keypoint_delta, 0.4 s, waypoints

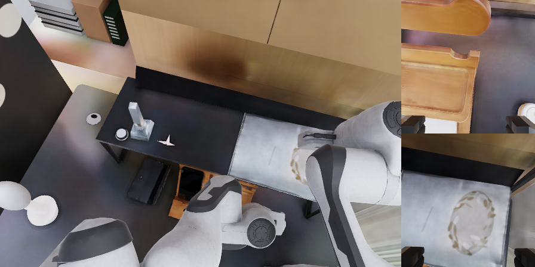R 344 700 296, 2 97 23, 100 0 -10, 78. L 174 1001 198, 7 93 37, 98 -1 -18, 69. Camera 1133, 1 90 43, 100 -1 0

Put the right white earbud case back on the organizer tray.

R500500500495500500504500500 L568529494513504468514504504
